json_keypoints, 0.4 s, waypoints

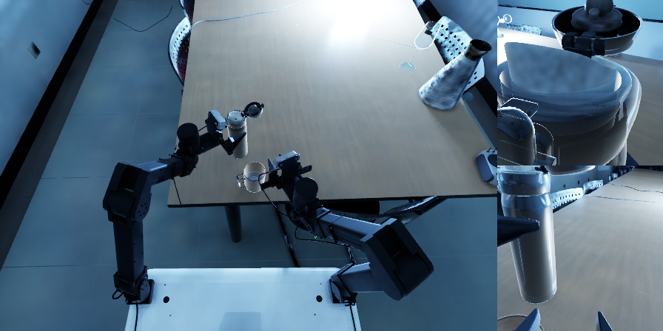R 371 -112 173, 92 38 -11, 39 -92 1, 36. L 497 13 183, 53 -85 -1, -85 -53 2, 66. Camera -84 -24 891, 52 0 -86, 0 -100 0
{"right": {"points": [260.9, -158.3, 186.0, 360.2, -86.5, 172.8, 381.9, -138.5, 173.5]}, "left": {"points": [433.6, 114.9, 184.6, 460.5, -9.7, 183.8, 533.4, 35.7, 182.1]}}

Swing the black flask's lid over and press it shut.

{"right": {"points": [297.3, -120.0, 193.6, 391.3, -43.7, 180.5, 411.5, -79.8, 180.9]}, "left": {"points": [439.7, 177.5, 184.6, 471.8, 56.6, 181.8, 531.9, 93.1, 180.5]}}
